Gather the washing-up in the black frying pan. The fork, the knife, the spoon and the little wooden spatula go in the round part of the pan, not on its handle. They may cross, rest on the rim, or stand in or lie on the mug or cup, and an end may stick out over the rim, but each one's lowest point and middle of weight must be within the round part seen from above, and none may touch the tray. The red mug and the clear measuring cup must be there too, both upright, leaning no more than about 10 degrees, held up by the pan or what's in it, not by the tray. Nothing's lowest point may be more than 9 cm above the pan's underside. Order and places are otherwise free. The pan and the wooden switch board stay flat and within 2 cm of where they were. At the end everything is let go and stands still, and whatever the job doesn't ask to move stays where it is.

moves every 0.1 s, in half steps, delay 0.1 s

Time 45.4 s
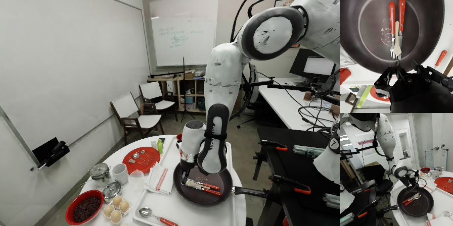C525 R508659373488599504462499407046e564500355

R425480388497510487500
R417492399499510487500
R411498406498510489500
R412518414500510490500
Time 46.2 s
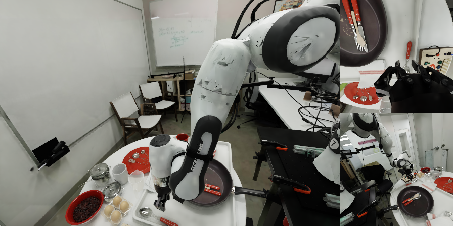C525 R484657341497600499461498408046e559505336

R464564476501510494500
R476542489503510496500
R485522495503508496500
R490508498503508496500
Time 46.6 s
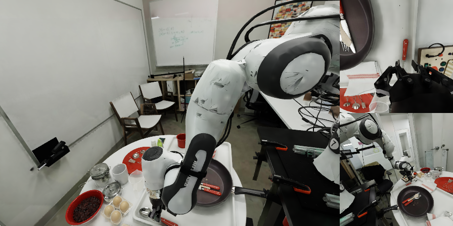C525 R479667337499600499460499408046e557516334

R495500497503508496500
R499496496503508496500
R501498496501508496500
R503498496501508496500
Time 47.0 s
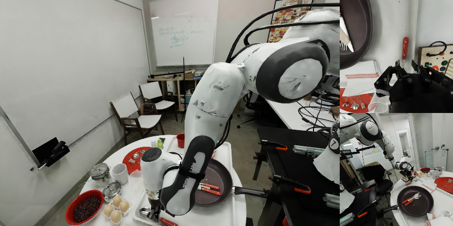C525 R478667338498600499460499408046e557517334

R503498496501508496500
R503498496503508496500
R503498496503506496500
R503498496503506496500
R503498496503506496500
R503498496503506496500
R503498496503506496500
R503498495501506496500
R503498495501506496500
R502500498
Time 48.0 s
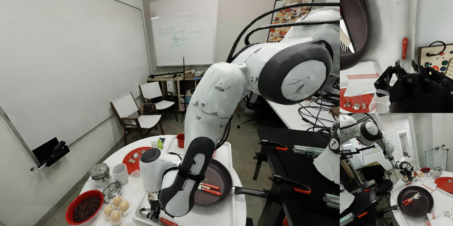C525 R478667337500600500458500409046e557517332

hold
hold
hold
hold
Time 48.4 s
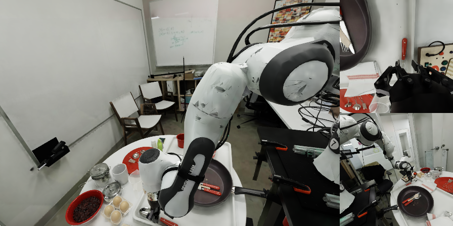C525 R478667337500600500457500409046e557517332

hold
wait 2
R502506500500500500481
R504510501500500500481
R506516501500500500484
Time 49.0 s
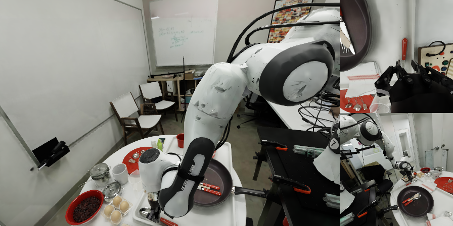C525 R479667337501600500457500410034e557517332

R504512501500500502492
R502514500
R500516502
R500516502
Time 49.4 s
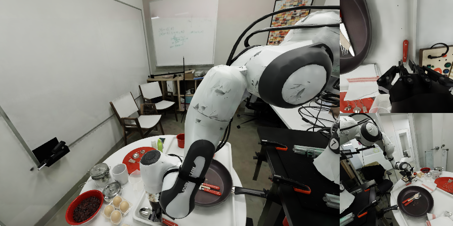C525 R480669337502600500457501410027e557519332

R498520502
R496520501
R494518501
R491518502
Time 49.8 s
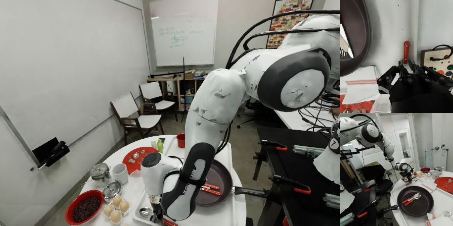C525 R481672337503600500457501410027e557521332

R489520502
R489516502
R489516502
R491514502
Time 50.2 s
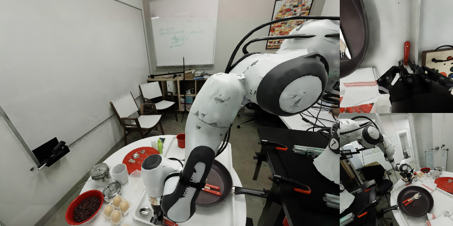C525 R481674337503600500457501410027e557523332

R491514502
R491514502
R491514502
R491516502
